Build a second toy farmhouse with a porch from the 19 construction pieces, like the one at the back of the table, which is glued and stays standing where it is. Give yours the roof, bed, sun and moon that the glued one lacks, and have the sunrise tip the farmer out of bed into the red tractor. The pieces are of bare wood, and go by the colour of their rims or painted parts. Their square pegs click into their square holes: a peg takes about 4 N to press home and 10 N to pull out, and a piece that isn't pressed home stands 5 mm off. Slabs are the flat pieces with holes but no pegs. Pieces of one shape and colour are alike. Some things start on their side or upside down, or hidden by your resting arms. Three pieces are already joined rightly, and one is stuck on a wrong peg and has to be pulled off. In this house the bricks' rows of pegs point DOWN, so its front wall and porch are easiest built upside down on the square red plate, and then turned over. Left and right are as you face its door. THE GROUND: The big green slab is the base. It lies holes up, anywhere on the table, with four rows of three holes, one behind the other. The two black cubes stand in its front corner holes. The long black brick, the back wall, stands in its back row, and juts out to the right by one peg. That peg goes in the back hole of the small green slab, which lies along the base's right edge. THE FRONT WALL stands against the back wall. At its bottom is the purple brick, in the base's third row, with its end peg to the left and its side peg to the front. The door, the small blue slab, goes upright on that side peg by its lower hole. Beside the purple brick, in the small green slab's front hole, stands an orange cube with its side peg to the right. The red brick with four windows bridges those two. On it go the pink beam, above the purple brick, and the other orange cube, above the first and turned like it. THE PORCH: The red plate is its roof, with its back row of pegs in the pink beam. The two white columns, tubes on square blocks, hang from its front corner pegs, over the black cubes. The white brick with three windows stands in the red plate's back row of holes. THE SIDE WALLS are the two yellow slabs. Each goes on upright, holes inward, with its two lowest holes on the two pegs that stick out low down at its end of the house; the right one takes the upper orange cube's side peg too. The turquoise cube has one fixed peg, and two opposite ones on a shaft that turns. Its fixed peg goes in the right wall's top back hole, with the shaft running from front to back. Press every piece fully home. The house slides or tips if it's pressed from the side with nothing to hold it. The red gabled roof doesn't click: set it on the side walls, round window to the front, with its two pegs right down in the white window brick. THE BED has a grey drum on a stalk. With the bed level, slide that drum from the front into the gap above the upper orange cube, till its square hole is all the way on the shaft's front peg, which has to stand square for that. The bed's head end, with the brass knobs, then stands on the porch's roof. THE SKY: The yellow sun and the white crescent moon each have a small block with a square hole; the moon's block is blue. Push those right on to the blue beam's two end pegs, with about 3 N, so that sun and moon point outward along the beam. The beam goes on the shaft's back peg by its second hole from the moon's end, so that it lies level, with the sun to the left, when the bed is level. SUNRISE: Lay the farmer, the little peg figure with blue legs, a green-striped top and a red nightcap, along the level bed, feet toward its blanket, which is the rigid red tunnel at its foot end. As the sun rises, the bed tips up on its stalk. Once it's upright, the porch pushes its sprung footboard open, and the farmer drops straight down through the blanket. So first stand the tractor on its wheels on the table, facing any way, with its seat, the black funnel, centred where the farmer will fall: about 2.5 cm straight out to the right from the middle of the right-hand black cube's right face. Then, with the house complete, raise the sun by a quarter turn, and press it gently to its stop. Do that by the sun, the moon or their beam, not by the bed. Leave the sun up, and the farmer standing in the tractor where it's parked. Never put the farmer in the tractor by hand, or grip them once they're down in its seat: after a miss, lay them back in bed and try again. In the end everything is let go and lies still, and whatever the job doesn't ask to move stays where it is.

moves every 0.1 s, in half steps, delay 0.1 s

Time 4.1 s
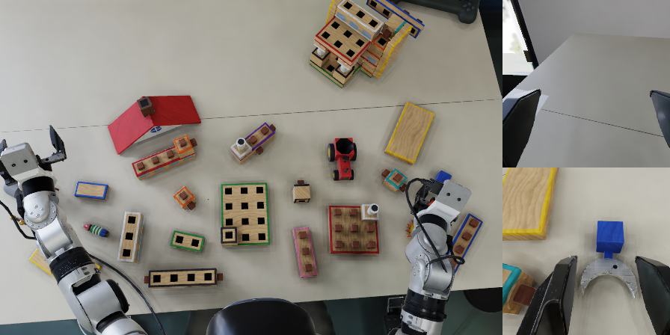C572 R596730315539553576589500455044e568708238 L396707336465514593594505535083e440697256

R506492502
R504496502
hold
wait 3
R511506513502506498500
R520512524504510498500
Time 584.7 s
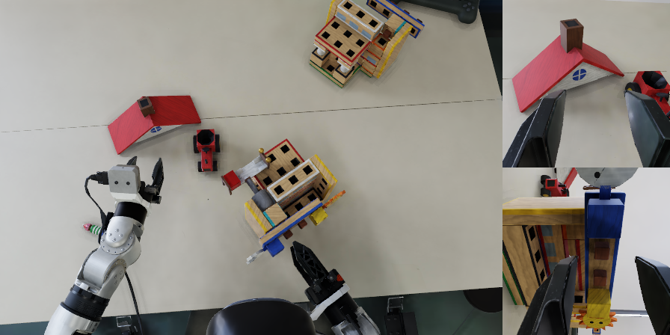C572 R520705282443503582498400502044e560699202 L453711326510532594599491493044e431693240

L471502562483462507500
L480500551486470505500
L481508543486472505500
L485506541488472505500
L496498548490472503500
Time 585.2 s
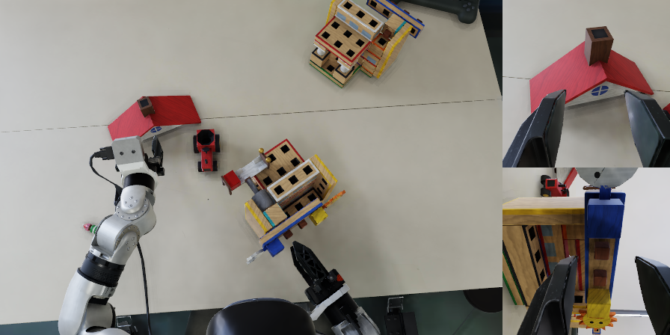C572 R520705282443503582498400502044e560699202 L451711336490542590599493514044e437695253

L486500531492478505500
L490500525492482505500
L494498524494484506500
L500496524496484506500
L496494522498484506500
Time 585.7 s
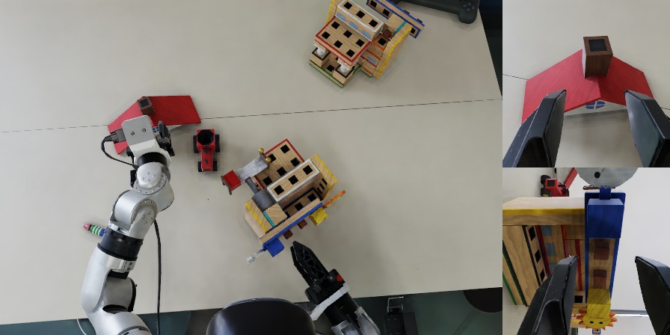C572 R520705282443503582498400502044e560699202 L452713343477549584596496529044e444694263

L497492520498486506500
L496488522500488506500
L499490520500488506500
L499488518500490506500
L497486514502494506500
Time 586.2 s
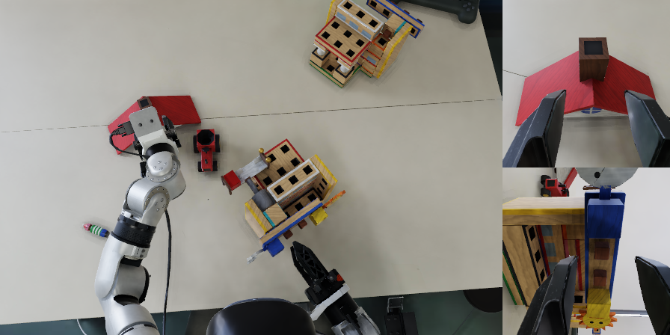C572 R520705282443503582498400502044e560699202 L453714346470551580593498536044e449694267

L495486510502496504500
L497484508
L497482508
L499482510
L499482510
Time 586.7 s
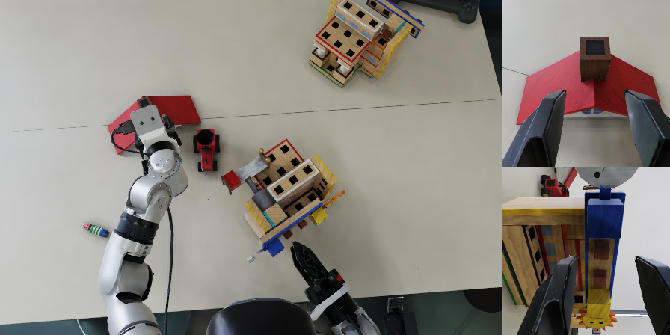C572 R520705282443503582498400502044e560699202 L453714346468551580593499537044e450693268

L498486506
L498494502
L500496502
L500496502
hold
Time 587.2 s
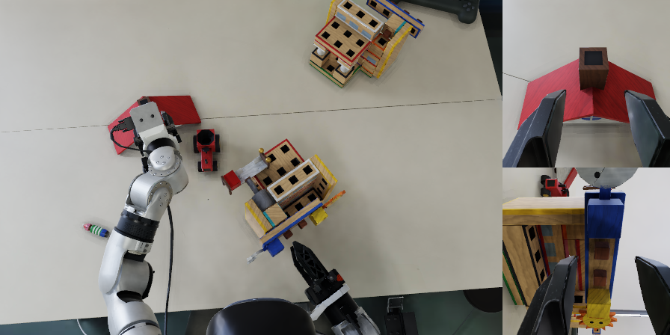C572 R520705282443503582498400502044e560699202 L452713347468550580593500538044e450693268

hold
hold
L495504508
L493508518
L488514521
L488518523
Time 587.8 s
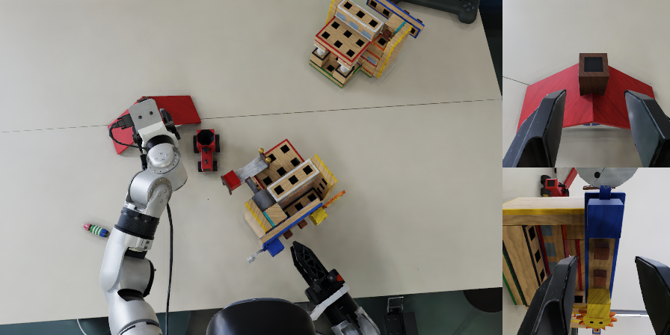C572 R520705282443503582498400502044e560699202 L452713349468550580593499538044e451692269

L488518521
L488516521
L489512513
L493510512500500504500
L495508512
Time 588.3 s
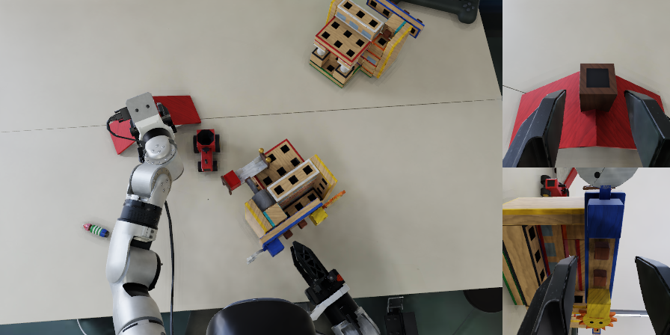C572 R520705282443503582498400502044e560699202 L449716353467550580592499538044e454689272

L495508514
L493508512
L495510512
L495508512
L493506508
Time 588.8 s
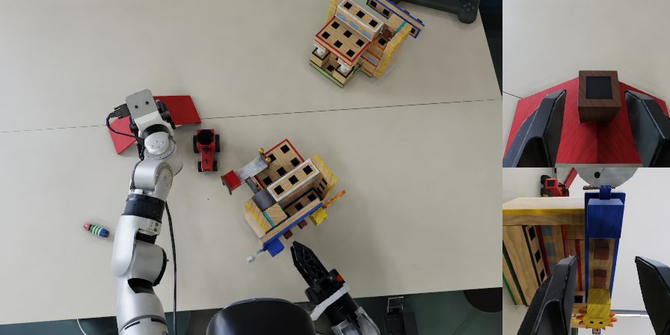C572 R520705282443503582498400502044e560699202 L448717356467550580592499538044e456688274

L498502504500500502465
L500500502500500502465
L502498502502500502479
L502498500502500502487
L502498502502502502487
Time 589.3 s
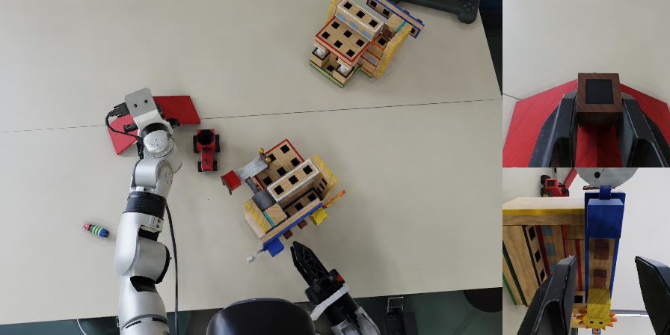C572 R520705282443503582498400502044e560699202 L448718356467550580592499539024e458687275

L502498500500502502487
hold
hold
hold
hold
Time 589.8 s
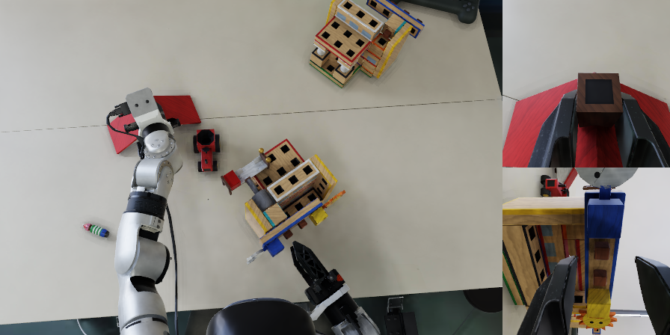C572 R520705282443503582498400502044e560699202 L448718357467550580592500538024e457687275

hold
L498474500
L500450500
L479444510508512495490
L456448521515526491490
L458464519515522491490
